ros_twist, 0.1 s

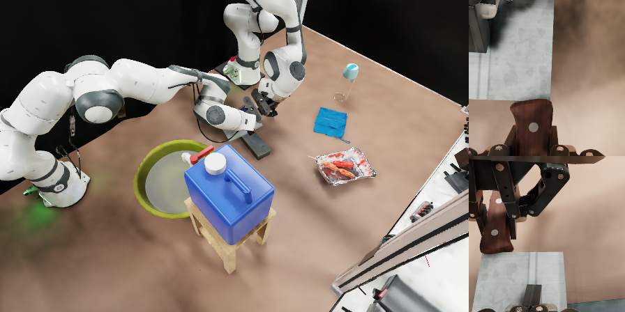R 292 256 62, -10 67 -74, 93 -21 -31, 1. L 265 353 61, -42 -1 -91, -90 15 41, 28. Camera 842 -366 1004, -41 39 -82, 68 73 0

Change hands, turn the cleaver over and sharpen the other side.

right_twist: {linear: {x: 0.008, y: -0.002, z: 0.004}, angular: {x: 0.00, y: 0.00, z: 0.00}}
right_gripper: {position: 0.000}
left_twist: {linear: {x: 0.010, y: -0.001, z: 0.005}, angular: {x: 0.00, y: 0.00, z: 0.00}}
left_gripper: {position: 0.000}
